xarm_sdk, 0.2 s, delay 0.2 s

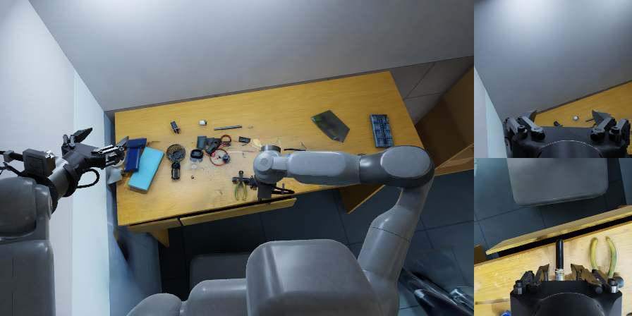R 426 -60 31, 10 -1 -99, 11 99 0, 37. L 412 328 534, 79 -22 -58, -27 -96 -1, 89. Camera 40 56 1222, 40 -3 -92, -5 -100 1
right.set_servo_cartesian([426.2, -60.1, 31.4, 179.9, 5.9, 173.5])
right.set_gripper_position(351)
left.set_servo_cartesian([411.7, 327.6, 534.3, -179.0, -54.8, -16.8])
left.set_gripper_position(850)

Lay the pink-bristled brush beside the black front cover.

right.set_servo_cartesian([426.9, -60.7, 14.9, 180.1, 5.7, 173.5])
right.set_gripper_position(0)
